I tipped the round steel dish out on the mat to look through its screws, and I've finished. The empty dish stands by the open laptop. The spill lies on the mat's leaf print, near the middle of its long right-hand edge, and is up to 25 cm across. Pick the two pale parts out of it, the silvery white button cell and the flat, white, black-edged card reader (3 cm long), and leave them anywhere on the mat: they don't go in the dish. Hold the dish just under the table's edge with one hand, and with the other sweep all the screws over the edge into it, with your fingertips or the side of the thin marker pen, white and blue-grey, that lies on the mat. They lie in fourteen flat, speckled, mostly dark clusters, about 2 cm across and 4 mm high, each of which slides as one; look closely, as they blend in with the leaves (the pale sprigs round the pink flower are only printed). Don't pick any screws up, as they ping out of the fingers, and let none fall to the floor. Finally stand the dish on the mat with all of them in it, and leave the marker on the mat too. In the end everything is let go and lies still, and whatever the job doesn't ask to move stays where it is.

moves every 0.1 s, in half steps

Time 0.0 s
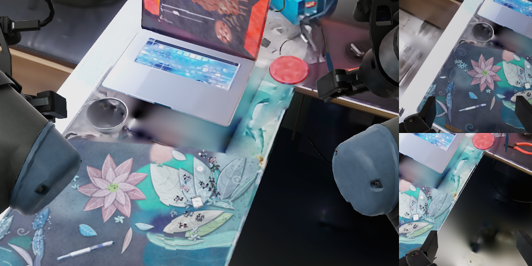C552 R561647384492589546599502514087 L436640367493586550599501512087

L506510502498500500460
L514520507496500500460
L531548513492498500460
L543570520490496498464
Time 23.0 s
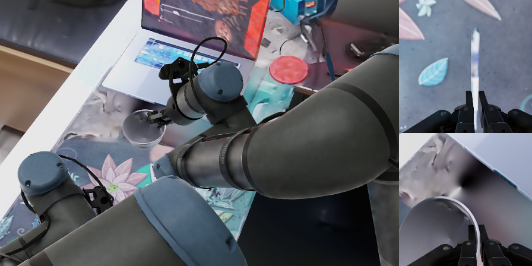C552 R479732437456583535586527543006 L436743361498600502532502405008

R627498426 L510456508500496500492
R628498424500506500493 L521450517500494500492
R628498424 L546462538500484500492
R626500422500506502493 L564482553500478500492
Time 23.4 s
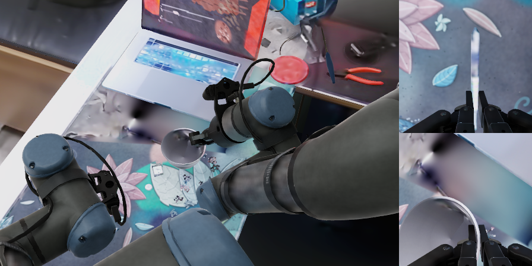C552 R503732423457583537587527540006 L441736365498600502538502408008

R626500424 L591500574500468500492
R626500424500506500493 L604504585500466500492
R628500424 L610504591500464500492
R628500424500506500494 L606504591500466500492
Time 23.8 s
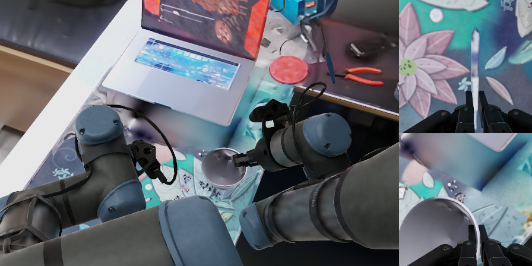C552 R526733408458583538589528537006 L459736381498600501557502418008

R628502422 L583510572500472500492
R626500424502506500493 L564518551500478498492
R613506429 L531530525500488500492
R601510434502504500493 L515538515
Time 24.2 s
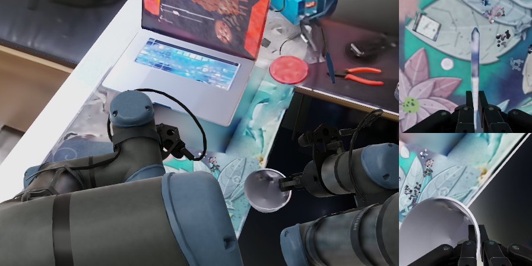C552 R548734395460583539590527535006 L470740390498600501567502426008

R571534445 L502532504
R548550452500502500494 L500522500
R514586463 L500508500500500500514
R498606466 L500504500
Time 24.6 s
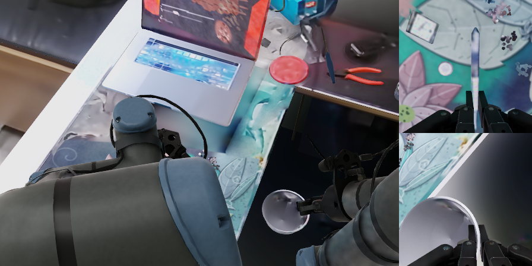C552 R556744387460582540590527534006 L470744390498600501567502426013

R481606469
R477588471 L500500500500500500492
R459552476 L500500500500500500488
R445530478 L500500500500500500489
